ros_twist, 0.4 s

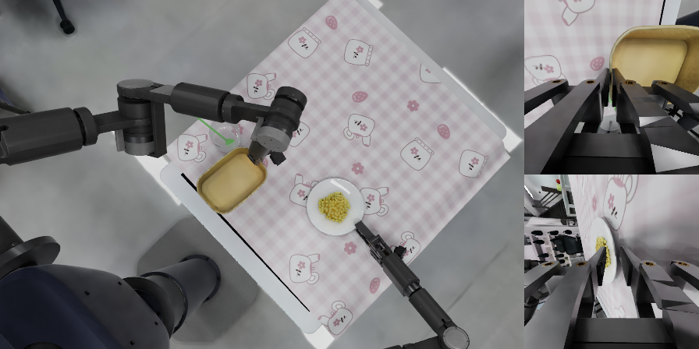R 536 -246 27, 18 85 -49, -10 -48 -87, 21. L 461 72 126, -22 3 -97, -97 8 22, 3. Camera 332 -73 1153, 11 11 -99, 71 -70 0

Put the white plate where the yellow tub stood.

right_twist: {linear: {x: -0.005, y: 0.006, z: 0.001}, angular: {x: 0.00, y: 0.00, z: 0.00}}
right_gripper: {position: 0.020}
left_twist: {linear: {x: 0.000, y: 0.000, z: 0.000}, angular: {x: 0.00, y: 0.00, z: 0.00}}
left_gripper: {position: 0.000}
